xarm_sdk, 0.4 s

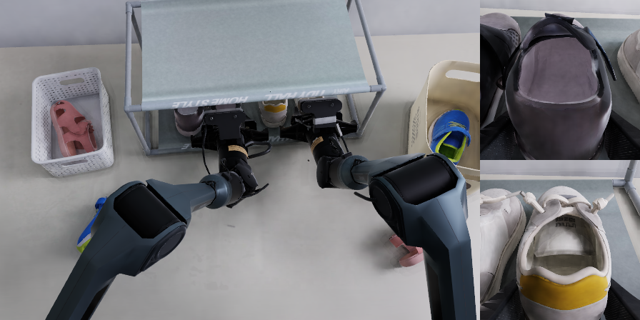R 519 -149 27, 88 8 -47, 9 -100 0, 58. L 501 38 25, 90 10 -43, 11 -99 0, 65. Camera 9 8 855, 43 0 -90, 0 -100 0
right.set_servo_cartesian([518.6, -148.6, 26.7, -179.7, -61.9, 4.8])
right.set_gripper_position(494)
left.set_servo_cartesian([501.4, 37.9, 24.7, -179.4, -64.6, 5.5])
left.set_gripper_position(556)

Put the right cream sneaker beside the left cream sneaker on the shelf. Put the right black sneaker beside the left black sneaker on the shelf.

right.set_servo_cartesian([521.5, -149.7, 27.8, -179.5, -61.7, 4.2])
right.set_gripper_position(152)
left.set_servo_cartesian([502.4, 38.0, 24.9, -178.9, -64.6, 4.9])
left.set_gripper_position(207)
